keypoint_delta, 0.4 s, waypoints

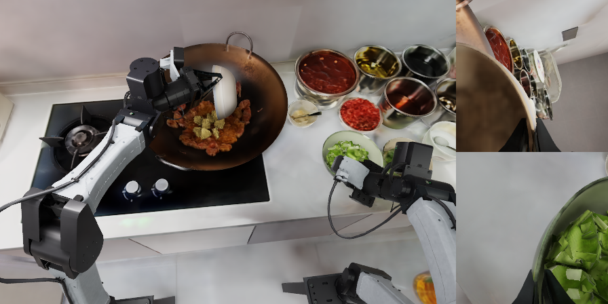R 315 663 257, -31 83 47, 42 -33 85, 6. L -30 495 461, 83 12 54, 26 -95 -19, 7. Camera 783, 0 89 46, 100 0 0

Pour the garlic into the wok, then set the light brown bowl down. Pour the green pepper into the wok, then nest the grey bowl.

R500500500503498506497502495 L493501512490467512500455509
